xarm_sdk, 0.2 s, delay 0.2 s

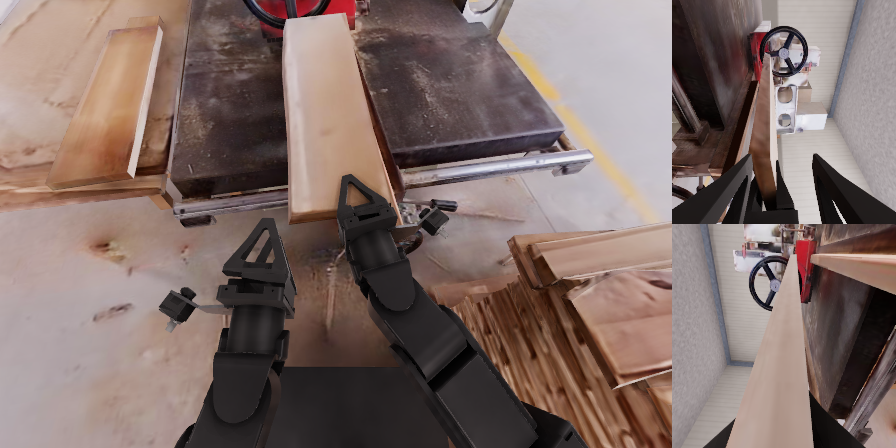R 480 6 137, 96 28 2, 4 -5 -100, 21. L 390 106 154, 100 -3 5, -5 -1 100, 47. Base. Camera 218 25 481, 50 0 -87, 0 -100 0
right.set_servo_cartesian([479.7, 6.0, 136.6, -88.8, -3.6, -73.8])
right.set_gripper_position(180)
left.set_servo_cartesian([390.1, 105.7, 153.9, 87.2, -0.6, 88.2])
left.set_gripper_position(397)
base.move(0.0, 0.0, 0.0)

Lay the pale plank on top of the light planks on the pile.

right.set_servo_cartesian([485.4, 16.7, 136.3, -89.0, -3.1, -72.1])
right.set_gripper_position(0)
left.set_servo_cartesian([390.1, 105.7, 153.7, 87.2, -0.7, 88.3])
left.set_gripper_position(407)
